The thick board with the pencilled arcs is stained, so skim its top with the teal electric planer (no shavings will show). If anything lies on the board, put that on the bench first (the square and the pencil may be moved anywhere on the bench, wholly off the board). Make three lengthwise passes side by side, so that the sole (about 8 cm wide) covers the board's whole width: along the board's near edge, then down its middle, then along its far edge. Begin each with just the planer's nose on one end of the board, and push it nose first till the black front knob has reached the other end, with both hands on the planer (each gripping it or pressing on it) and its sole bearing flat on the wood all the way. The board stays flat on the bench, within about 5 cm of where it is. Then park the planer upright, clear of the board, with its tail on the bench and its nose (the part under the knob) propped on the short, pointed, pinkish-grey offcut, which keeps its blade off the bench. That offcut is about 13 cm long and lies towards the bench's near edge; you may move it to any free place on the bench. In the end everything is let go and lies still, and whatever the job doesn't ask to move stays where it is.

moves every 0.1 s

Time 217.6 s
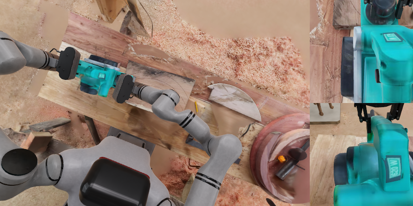C595 R459697256438575523536501593041e549627203 L420686269508600497470499405034e371613243

R501503503 L499502502
R501503502 L499503502
R501502501 L499502501
R501502502e499507497 L499502501
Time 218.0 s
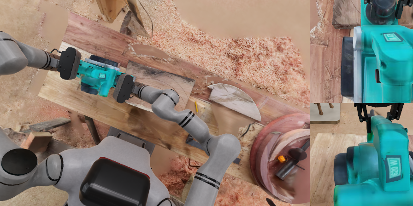C595 R459698256438575523536501593041e549628203 L420688269508600497470499405034e371614243

R501503502e498507497 L499502502
R501502502 L499502502
R501502502 L499501502
R501502501 L499502501
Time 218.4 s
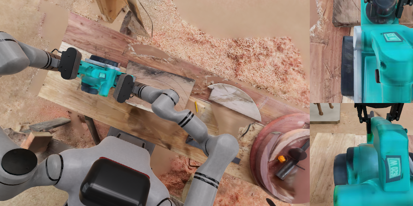C595 R459699257438575523536501593041e548629202 L419689269508600497470499404034e371615242

R501503501
R502503501 L501501501
R502502501
R503502500 L502498500
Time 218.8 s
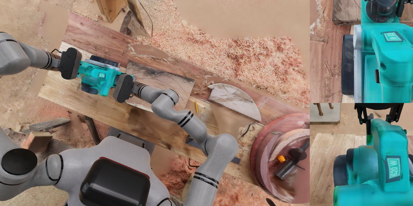C595 R458699257438574524536500593041e548630202 L419690270507600497471499404034e371615242

R503502500 L502498500
R503502500 L502498501
R503502500 L502498501
R503502500 L502498500
R503502500 L502498500
R502502500 L502499500
R502502500
R502502500
R502502500
R502502500
R502502500
R504502500 L503499499
R506502499 L504499499
R509502498 L507500498
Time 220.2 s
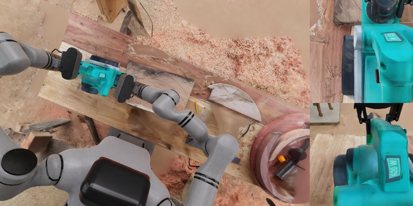C595 R459699257437574524536501593041e549630202 L420689270507600497471500404034e371615243

R511502498 L509501498
R511502498 L508501497
R510502497 L508501497
R510502497 L507502497
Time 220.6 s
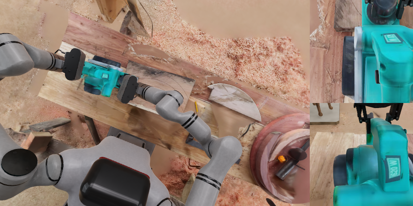C595 R462699256437574524536501593041e551630200 L423688269508600497471500404034e373615244

R510502497 L507502497
R510502497 L507502497
R511502497 L508502497
R511502497 L507502497
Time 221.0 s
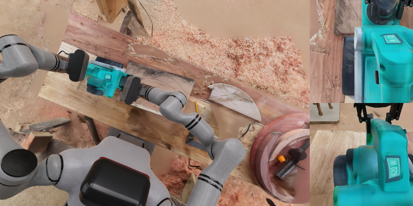C595 R465699255437574524536501593041e554630199 L426688268508600497471500404034e374616246

R510502497 L507501497
R510502497 L507501497
R510501497 L507502497
R511501497 L507502497
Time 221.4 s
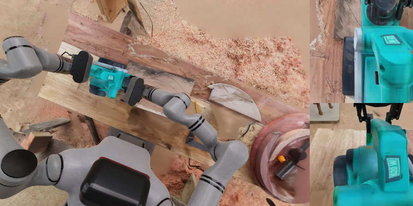C595 R468699254438574524536501593041e556630197 L429688267508600497471500404034e376616247

R511501497 L507502498
R510501497 L507502498
R510501498 L506502498
R510501498 L506501498
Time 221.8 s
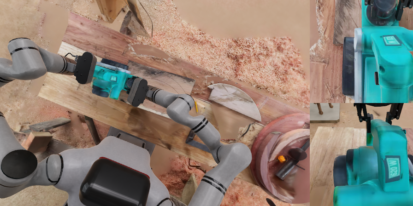C595 R471699253438574524536501593041e558630195 L432688266508600497471500404034e378617248

R510501497 L506502498
R510501497 L506502498
R510501498 L506502498
R510501498 L506502498
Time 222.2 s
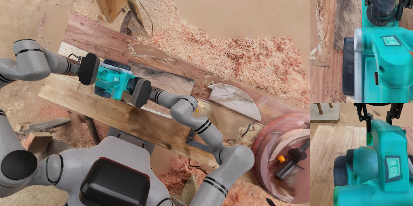C595 R474699252437574524536501593041e560630194 L435688265508600497471500404034e380617250

R510501497 L506502498
R510501497 L506503498
R510501498 L506503498
R510501498 L505503498
